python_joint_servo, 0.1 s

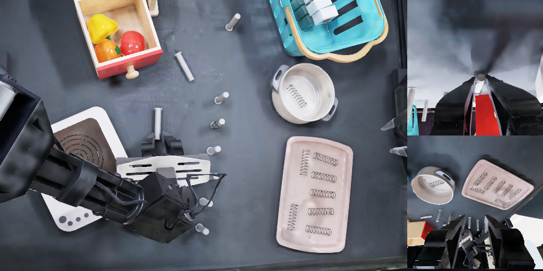R joints 15 -42 50 2 53 -2, -71 -239 175, -14 45 -88, -96 -29 0, 32. L joints -28 25 21 34 66 39, -52 127 15, 58 -1 -81, -3 100 -4, 10. Camera -120 202 715, 10 -22 -97, -3 -97 22
right.servo_j([0.259, -0.736, 0.877, 0.033, 0.917, -0.042])
right.gripper.move(0.032)
left.servo_j([-0.486, 0.435, 0.366, 0.591, 1.147, 0.682])
left.gripper.move(0.010)

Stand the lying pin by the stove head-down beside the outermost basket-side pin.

left.servo_j([-0.457, 0.292, 0.412, 0.585, 1.133, 0.674])
left.gripper.move(0.000)
